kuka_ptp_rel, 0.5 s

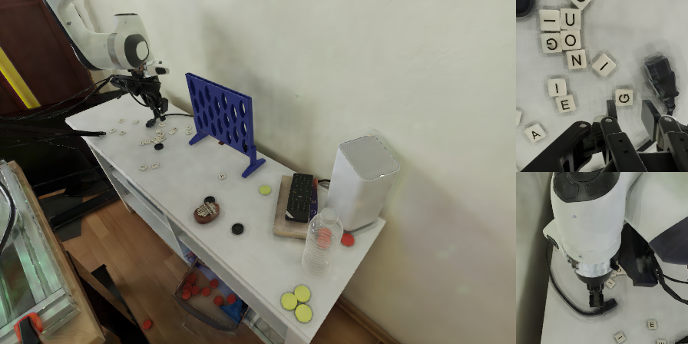R joints 22 52 7 -104 -16 155 33, 533 313 41, 3 0 -100, -16 99 0, 29. Camera 186 -575 569, 50 52 -69, 70 -71 -3

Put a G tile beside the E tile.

PTP_REL {A1 -0.02, A2 1.30, A3 0.00, A4 1.29, A5 -0.19, A6 -0.38, A7 -0.78}
GRIP(28.2)
